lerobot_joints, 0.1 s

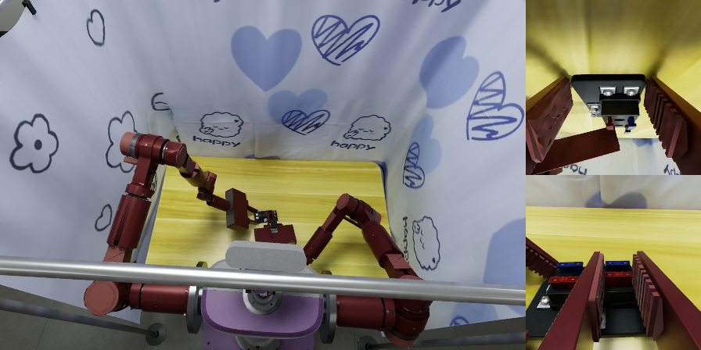R joints -34 97 121 99 -15 -113 -41, 403 -16 37, 95 19 -24, 20 -98 -1, 18. L joints 161 -100 -94 -95 88 37 -23, 396 51 18, 10 -63 -77, 99 17 -1, 49. Camera -119 4 1270, 50 2 -86, 7 -100 2
{"right_j1.pos": -34.1, "right_j2.pos": 97.0, "right_j3.pos": 120.8, "right_j4.pos": 98.9, "right_j5.pos": -15.3, "right_j6.pos": -112.9, "right_j7.pos": -40.6, "right_grip.pos": 19, "left_j1.pos": 160.5, "left_j2.pos": -99.6, "left_j3.pos": -93.7, "left_j4.pos": -95.1, "left_j5.pos": 88.4, "left_j6.pos": 36.9, "left_j7.pos": -23.0, "left_grip.pos": 54}

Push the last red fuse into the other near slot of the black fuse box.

{"right_j1.pos": -34.0, "right_j2.pos": 96.4, "right_j3.pos": 121.3, "right_j4.pos": 99.5, "right_j5.pos": -15.7, "right_j6.pos": -112.2, "right_j7.pos": -41.2, "right_grip.pos": 0, "left_j1.pos": 160.5, "left_j2.pos": -99.6, "left_j3.pos": -93.7, "left_j4.pos": -95.1, "left_j5.pos": 88.4, "left_j6.pos": 36.9, "left_j7.pos": -23.0, "left_grip.pos": 9}
